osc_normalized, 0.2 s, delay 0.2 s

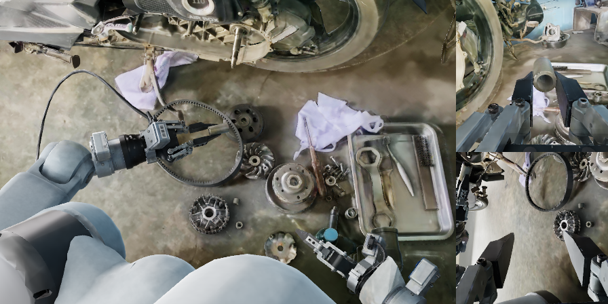R 302 54 273, 3 87 -49, 26 -48 -84, 50. L 329 329 315, 87 -48 -12, -49 -87 -9, 20. Camera 74 48 1208, 25 24 -94, 69 -73 0

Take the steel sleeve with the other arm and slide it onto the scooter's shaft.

[-0.005, -0.047, -0.047, -0.115, -0.067, 0.000, -0.10, 0.009, 0.119, 0.001, 0.031, 0.001, 0.113, 1.00]
